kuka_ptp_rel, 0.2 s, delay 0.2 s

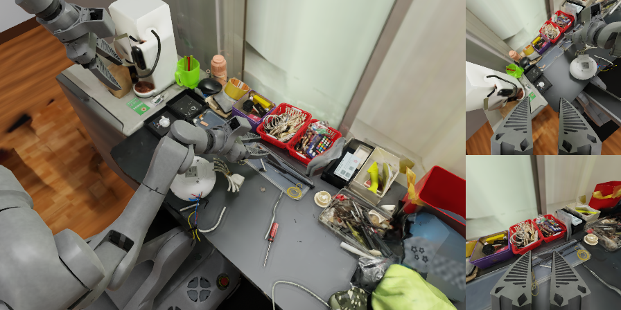R joints -72 15 -18 -113 21 -51 -54, 602 -119 105, 75 -23 -62, -35 -93 -7, 52. L joints -103 66 155 -139 -142 65 38, 370 236 340, 34 -2 -94, -64 -74 -22, 74. Camera 93 -467 955, 41 38 -83, 69 -72 1

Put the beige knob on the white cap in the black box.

R: PTP_REL {A1 0.65, A2 2.84, A3 2.97, A4 2.08, A5 -3.56, A6 1.55, A7 -0.09}
R: GRIP(52.8)
L: GRIP(75.7)
